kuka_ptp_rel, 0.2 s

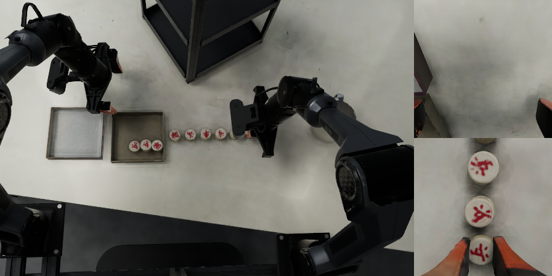R joints 13 108 -55 17 44 -96, 278 -154 24, -5 19 -98, 98 19 -2, 23. L joints -11 110 -65 -25 53 -84, 331 184 29, 2 -32 -95, 100 5 0, 100. Camera -2 0 858, 28 -6 -96, 11 -99 9

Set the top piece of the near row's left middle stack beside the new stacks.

R: PTP_REL {A1 0.01, A2 0.49, A3 0.33, A4 0.26, A5 -0.76, A6 -0.36}
R: GRIP(12.1)
